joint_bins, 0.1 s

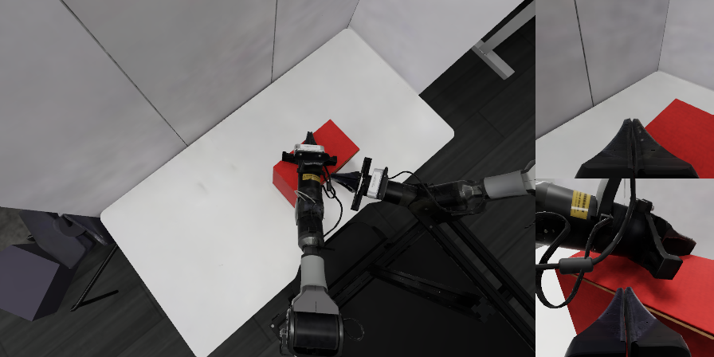R joints 58 81 -29 40 -40 -29, 279 -41 233, 82 54 -21, 55 -83 0, 0. L joints -44 106 -68 2 -17 0, 409 -57 239, 70 -65 -30, -69 -73 0, 0. Camera 280 197 948, 15 -13 -98, -62 -78 1

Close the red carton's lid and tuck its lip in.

133 124 128 137 128 120 0 128 126 126 129 132 127 0
